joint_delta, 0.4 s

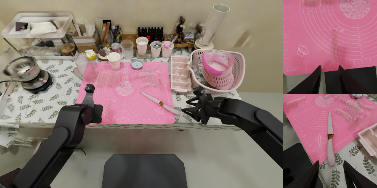R joints 1 41 24 -105 -35 27 39, 440 -167 107, 41 60 -69, 82 -57 -1, 44. L joints -7 -26 -23 116 17 25 -72, 423 214 88, 44 -4 -90, -9 -100 0, 32. Torso joints 37. Base. Camera 219 24 594, 50 0 -87, 0 -100 0

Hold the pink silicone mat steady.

R500500500500500500500501 L494492506505500505488499
